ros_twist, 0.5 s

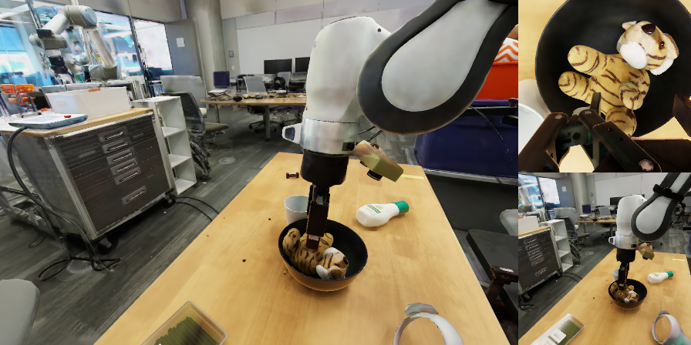R 545 7 97, 5 13 -99, -18 98 12, 66. Camera 482 349 394, 40 -81 -43, -90 -42 -5

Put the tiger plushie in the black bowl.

twist: {linear: {x: -0.002, y: -0.010, z: 0.078}, angular: {x: 0.00, y: 0.00, z: 0.01}}
gripper: {position: 0.083}
